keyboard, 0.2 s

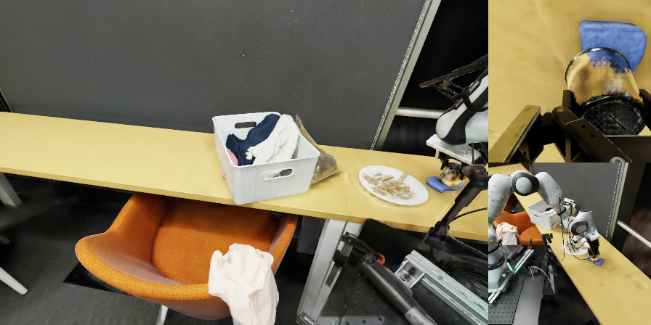R 767 480 691, 28 95 11, -40 1 92, 63. Camera 548, 2 55 83, 100 -3 0

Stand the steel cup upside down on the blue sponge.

> x40
